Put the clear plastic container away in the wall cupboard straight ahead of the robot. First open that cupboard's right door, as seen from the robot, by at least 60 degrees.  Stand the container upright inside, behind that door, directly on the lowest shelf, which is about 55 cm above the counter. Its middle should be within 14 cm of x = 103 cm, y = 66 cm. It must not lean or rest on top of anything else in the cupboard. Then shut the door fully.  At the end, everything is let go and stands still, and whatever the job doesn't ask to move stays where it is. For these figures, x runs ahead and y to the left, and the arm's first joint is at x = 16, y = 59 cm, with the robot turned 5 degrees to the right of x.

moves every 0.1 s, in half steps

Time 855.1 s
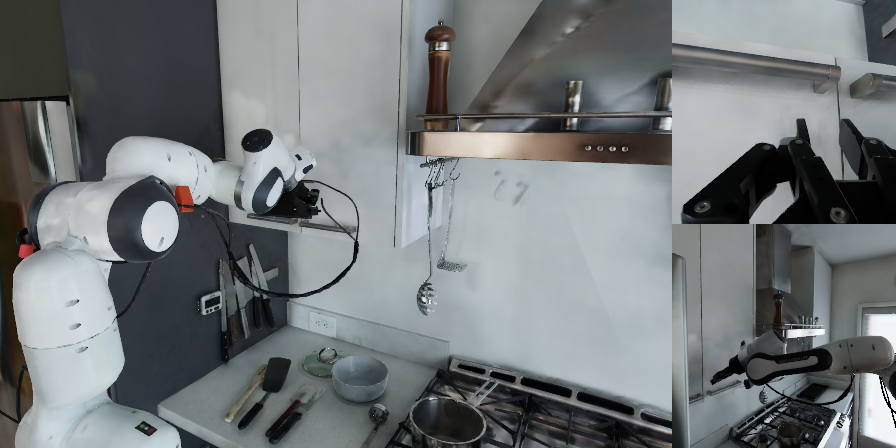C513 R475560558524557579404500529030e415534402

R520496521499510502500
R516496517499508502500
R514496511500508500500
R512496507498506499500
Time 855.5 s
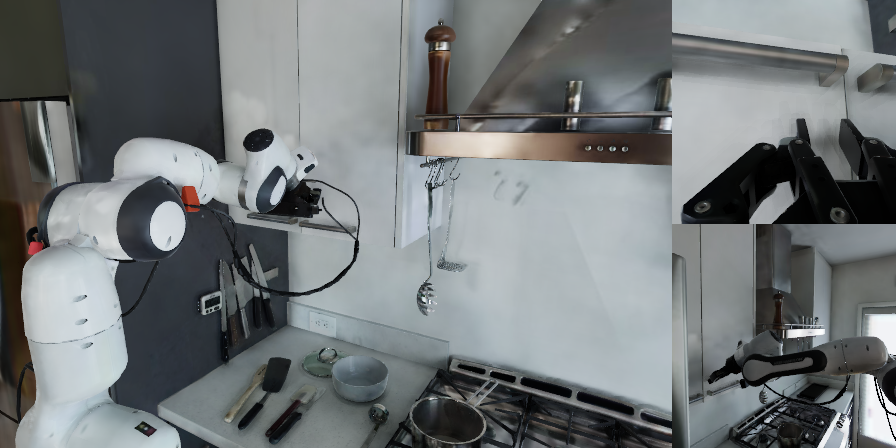C513 R477560561525557578405500530030e416535405

R511496504498506499500
R511496502497506501500
R511498502497506501500
R511500502497506501500
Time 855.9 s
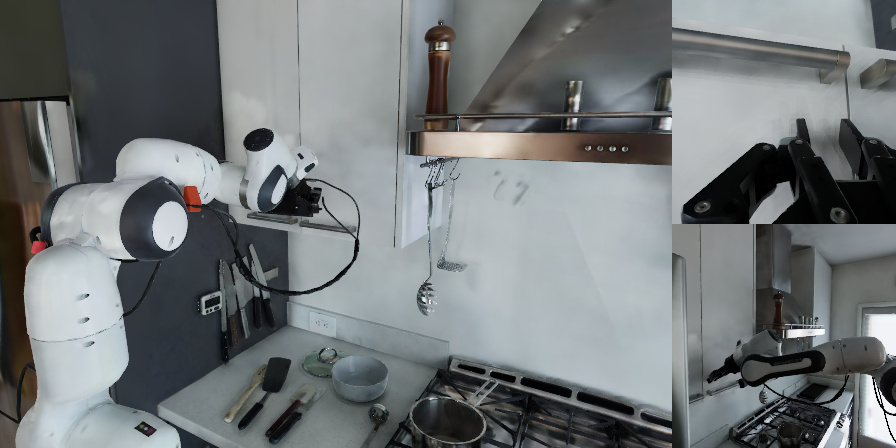C513 R477559562526557578405500531030e416535405

R500500472
R489500444
R476500401
R460500361
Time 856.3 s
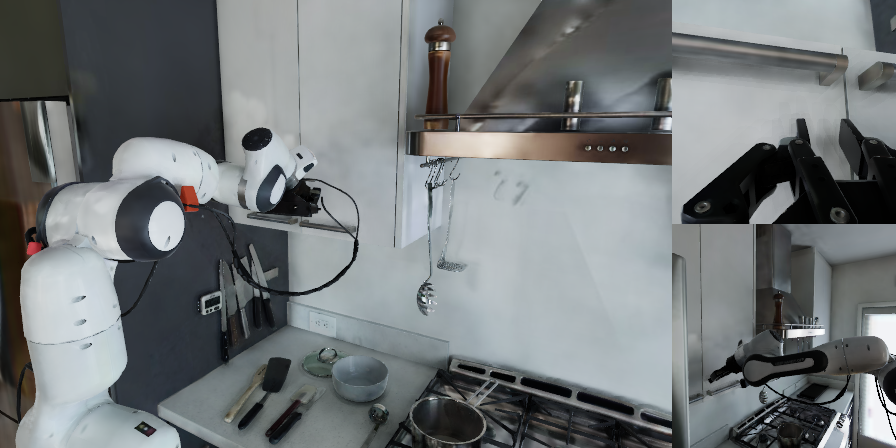C513 R476559559526557578405500531030e415535403

R463502372
R470504398
R481510430
R492516455
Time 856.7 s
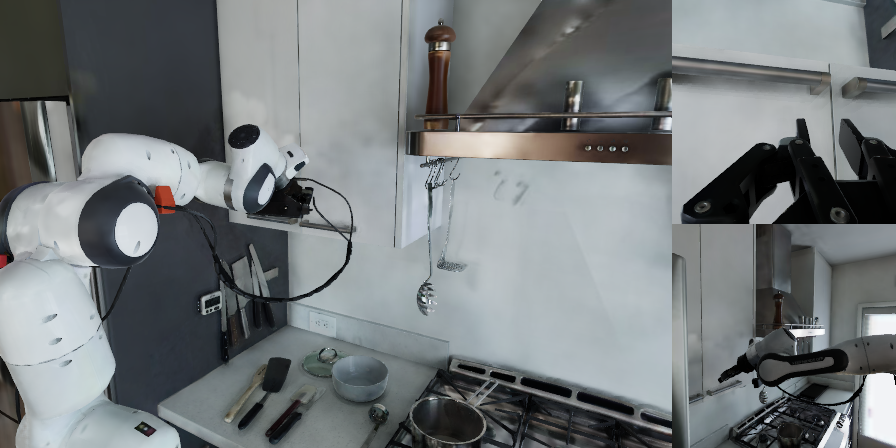C513 R472557548526556578405500532030e411533392

R498518468
R501514475
R502506478
R501500482
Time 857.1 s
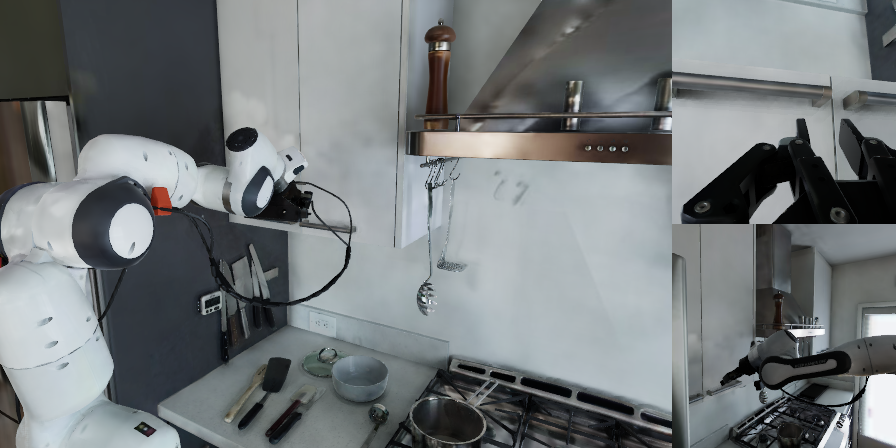C513 R472560546527558577405500533031e410533390

R500496488
R500496496
hold
R502500504
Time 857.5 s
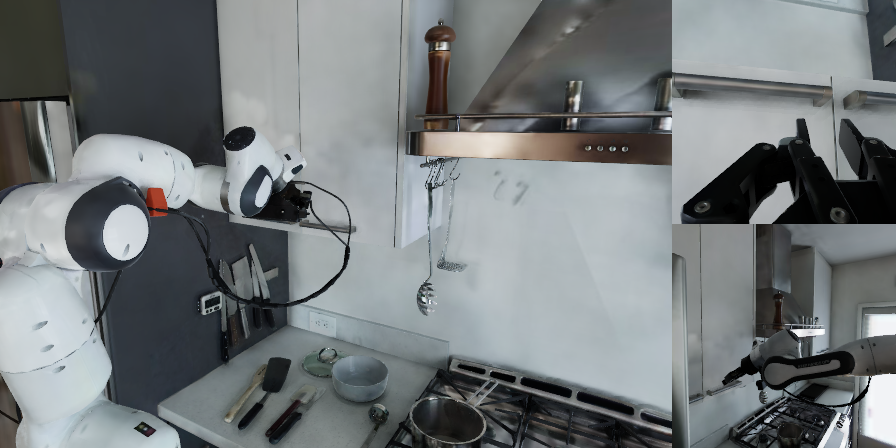C513 R472559544527557577406500533031e409533388

R501502505
R501502505
R501500505
R501500505
R501500505
R501500505
R501500505
R501500505
R501500505
R500498504
R500496504
